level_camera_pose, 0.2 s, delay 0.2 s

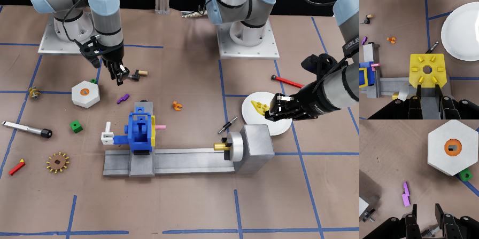R -183 724 566, -4 99 -10, -67 5 74, 33. L 279 569 341, -37 91 19, 92 38 -6, 23. Camera 792, 5 87 49, 100 -5 0
R454681392496599490433505574033 L570642335463591519592538494023

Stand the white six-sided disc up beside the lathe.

R446681394496599488420504560034 L562640338459590512588543478001
